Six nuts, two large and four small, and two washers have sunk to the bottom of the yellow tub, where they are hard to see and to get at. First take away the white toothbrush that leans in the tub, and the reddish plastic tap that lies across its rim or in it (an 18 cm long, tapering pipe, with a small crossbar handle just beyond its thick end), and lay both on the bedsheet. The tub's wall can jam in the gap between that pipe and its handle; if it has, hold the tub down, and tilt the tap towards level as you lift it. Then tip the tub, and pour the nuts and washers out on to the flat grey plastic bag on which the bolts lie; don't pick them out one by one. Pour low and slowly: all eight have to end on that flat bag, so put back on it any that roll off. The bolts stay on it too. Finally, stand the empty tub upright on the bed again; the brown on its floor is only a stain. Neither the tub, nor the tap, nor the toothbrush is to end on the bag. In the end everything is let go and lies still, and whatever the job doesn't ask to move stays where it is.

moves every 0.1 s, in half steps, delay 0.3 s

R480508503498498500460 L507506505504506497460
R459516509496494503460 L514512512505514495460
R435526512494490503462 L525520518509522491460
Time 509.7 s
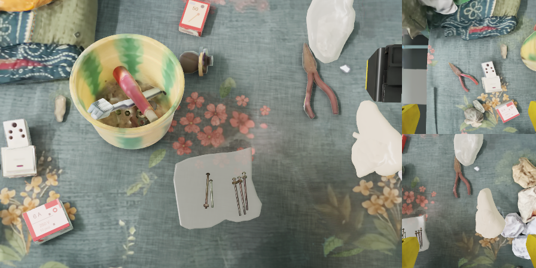C569 R575639324500589546600499501095 L420640317501589546600500499095

R426532516493492505482 L532518521514530488460
R424532518495494505490 L536516523518532487463
R427534522495496505500 L539512526520534487483
R425534524494496503500 L539510528522536486500
R427534524494496503500 L539508530522536486500
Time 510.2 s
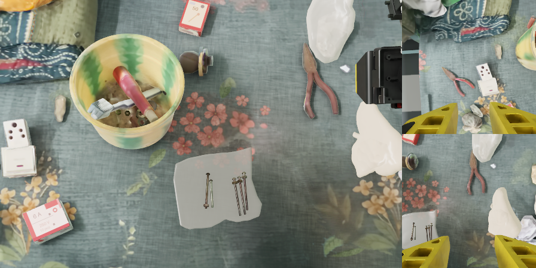C569 R563643325494590543600502510039 L422645319508588547599496491020

R425534524494496503500 L539510528522536486500
R425534524495496505500 L541508528522536486500
R425532524495496505500 L541508526522536484500
R423534524495494505500 L541508526522536484500
R421534523495494505500 L541510528522536484500
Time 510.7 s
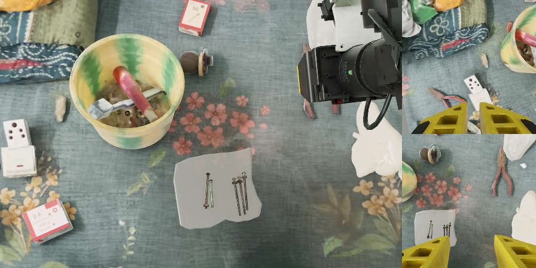C569 R545650328488593536598505518039 L429651324525582551595490470010

R421534523495494505500 L541512528520536485500
R419532523495494505500 L541516528520538483500
R417530523497494505500 L543518530520538483500
R415524524497492507500 L543518526520538483500
R413520526499492508500 L543514526520538483500
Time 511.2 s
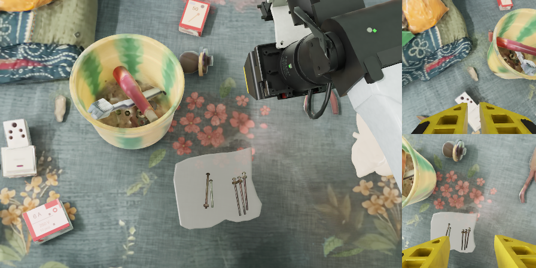C569 R530658331484594529596509525039 L434654329541575553586487451010

R413518526499492508500 L545514525520538483500
R413520524497492509500 L545514525520538483500
R408520523495490509500 L544516523519538481500
R406522523496490511500 L548516521519538481500
R406522521496490511500 L550516518519538481500
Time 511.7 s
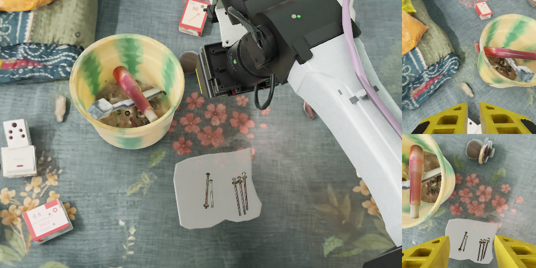C569 R514666334482595523595511531039 L439659334555567550575486435010

R407524517494490511500 L549514516519540481500
R406524517494488511500 L548514519519540481500
R407524517493488509500 L547514517517538481500
R433516511495492507500 L552514520521542478500
R462506502497496507500 L554512524524548476500
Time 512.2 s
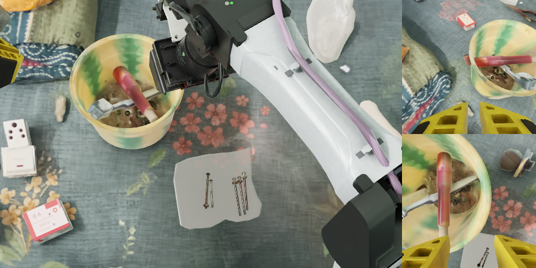C569 R497672338477596518592516537039 L445665339569558542559487420010

R485498496 L555510528524548476500
R489492498 L550504522525544478500
R491492497 L546498511521538478500
R492494499 L535488501515528481500
R492494499 L530490499509524482500
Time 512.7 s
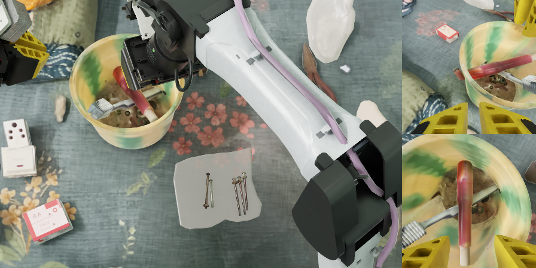C569 R490675340474596515590518540039 L453672345582549529537492407010

R494494499 L528492496505520483500
R494494501 L528496498503520483500
R496494501 L528498496501520482500
R496494501 L526498496501518482500
L526496496501518482500
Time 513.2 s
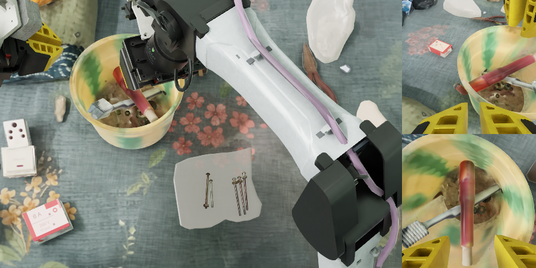C569 R490675340473595514590519539039 L456674348588543522524500403010

L525494492499516484500
L521490491498512486500
L516488487496508486500
L514486488494506487500
L512488488492504487500
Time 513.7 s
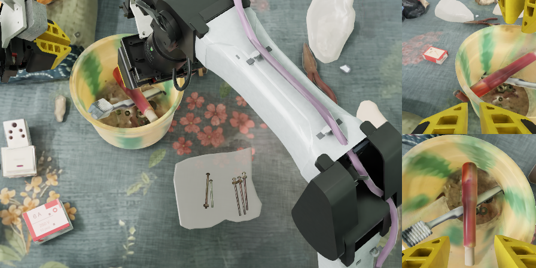C569 R489674340472595515590520540039 L459676350590540515515504401010

L513488490492504487500
L511492490492502489500
L507494493493502493500
L503496495
hold
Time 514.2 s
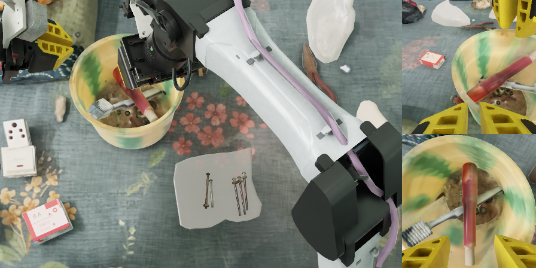C569 R489674340472595515590520540039 L460675349592536513513502401010

hold
hold
hold
hold
R492510503497498492500 L509512503
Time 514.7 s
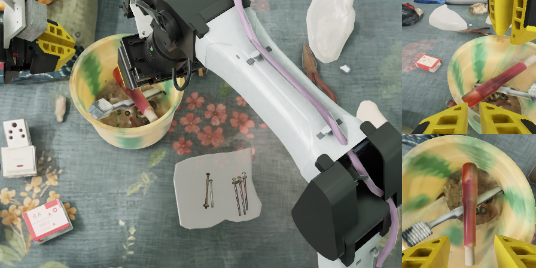C569 R489674340472595515590520540039 L460674348593535512513499401010

R485520506496496486500 L515524504
R475550510493494483500 L517528503
R477586508490494477500 L514528502
R488590504490496477500 L507522503
R495582509493498483500 L503516504
R498564511498500490500 L503512504
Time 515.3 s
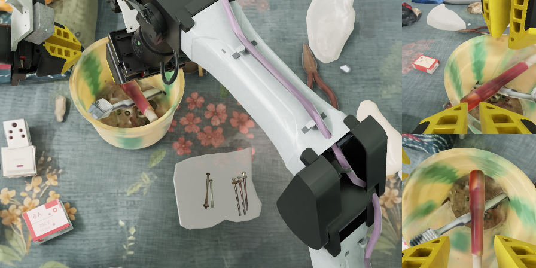C569 R484675341474595514589519542039 L463676348593534511512500401010

R498556512 L502510502
R498558511 L502510500
R499560508499500494500 L502510500
R499556508 L502510500
R499552506 L502510500
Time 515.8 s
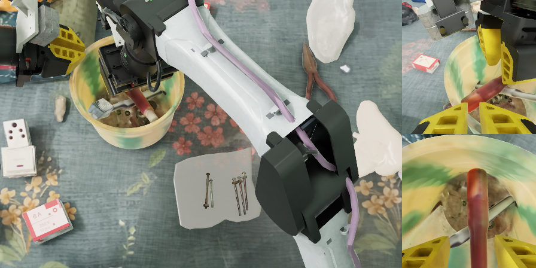C569 R482687342479597510589515542039 L464678348593534511512500401010

R501550504499500494500 L502510498
R502548502499500494500 L502510498
R504546501499500494500 L500510498
R504542501499500492500 L500508498
R504542501499500492500 L500506498
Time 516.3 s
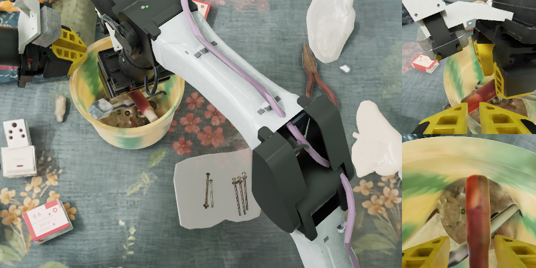C569 R480692344479597511589515543039 L464678349593534511512500401010

R506538499497500492494 L500506498
R506534499497500492494 L500504500
R508532497497500492500
R508530497497500492500
R508530497497500494500
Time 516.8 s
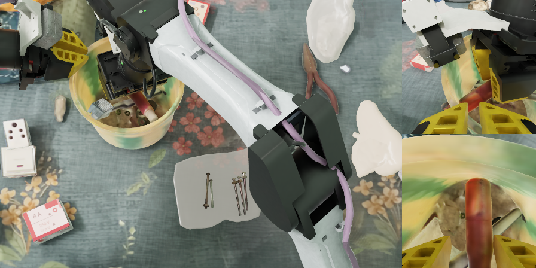C569 R480694344479597511589515543034 L464680348593534511512499401010

R508530497497500494500
R508528497497500494491
R506520497497500494491
R502510500500500498482
R500502498500500500483
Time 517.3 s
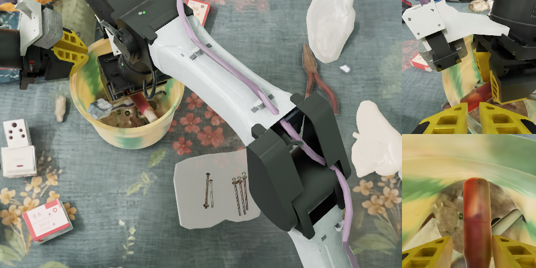C569 R481696344481598510590513542030 L465680349593534512513499401010

R500498498500500500484
R500498498500500500491
R500498498500500500491
R500498498500500500491
hold
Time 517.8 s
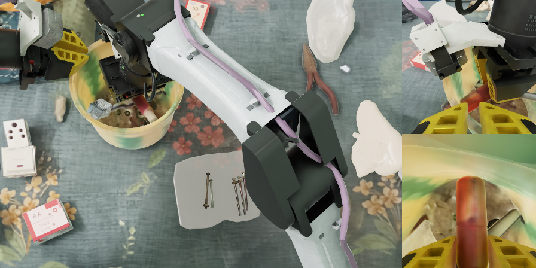C569 R481698344482598510590512542025 L464680348593535512513499401010

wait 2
R500496498500500502490 L500502498
R500492498502500502490 L500504498
R498484500505500503490 L500504500
R498478500507500505490 L500504500
R498470500509498507490 L500504500
R498464500511498506490 L500504500
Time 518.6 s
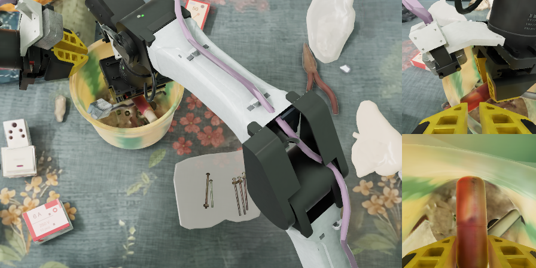C569 R481698344482598511590512542025 L464680348593535512513500401010

R498458502511498506490 L500504500
R498458502509498505490 L500504500
R498452502509498507490 L500504500
R498446502511498508490 L500504500
R498440502513498508490 L500504500
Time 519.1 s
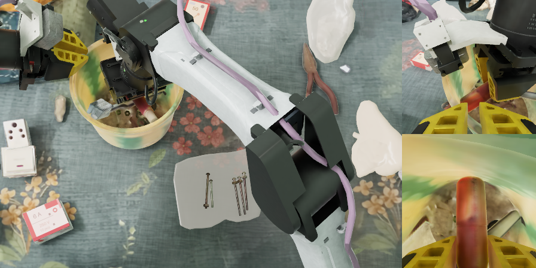C569 R481698344480597513590512542025 L464680348593535512513500401010

R497440505513498508490 L498504500
R495440507513498508490 L498504502
R495440509511500508490 L498504502
R495440509512500510490 L498504502
R495442509512500510490 L498504502
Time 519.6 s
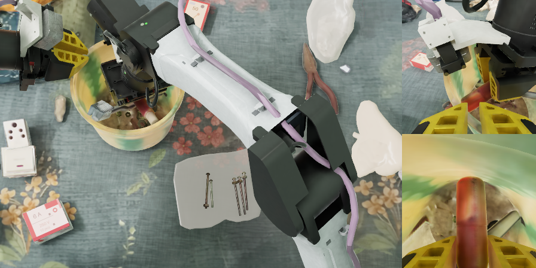C569 R481698343481597514590512543025 L465680348593535512513499401010

R495442509512498510490 L498504502
R493444509511498508490 L498504502
R493456509509498507490 L498504502
R495484509
R499512504
R500520502
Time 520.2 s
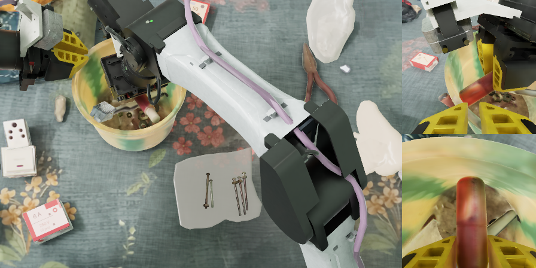C569 R481690344477596518589513543025 L465680348593535512513500401010

R500520502
R500518502
R500518502
R500518502
R502516502
R502510500
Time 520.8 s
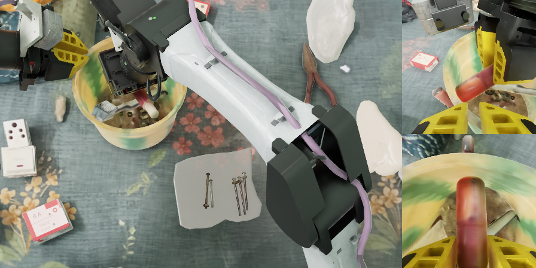C569 R481688344476595520589513544025 L465680348593535512513500401010

hold
hold
hold
R502492502505502503490
R500484502509502505490
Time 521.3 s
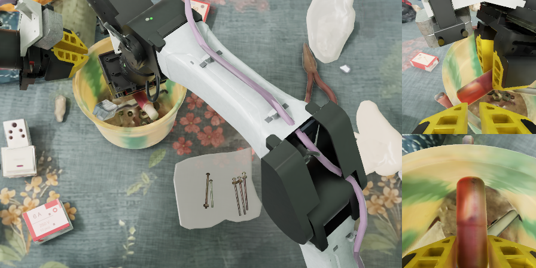C569 R481690344477596519589513544025 L465680348593535512513500401010

R500474502518502511490
R500460502525502516490
R499438504534502521490
R497422509538502522490
R492402513533500519490
R486382516529500516490 L498504500
R479364522525500516490
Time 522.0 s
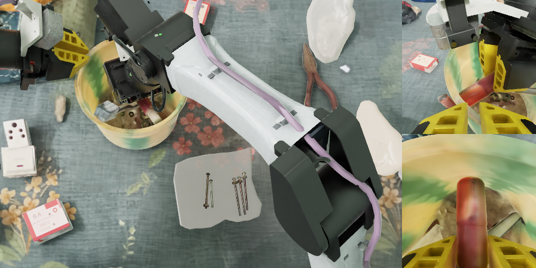C569 R482692343473593525589513545025 L465679348594533511512500401010

R485364519520500511490 L502488498
R492382511513500508490 L504484497503500493500
R499404504509500505490 L506484497501500494500
R511418494 L505484495501500494500
R519420493499502496490 L506482497503500493500
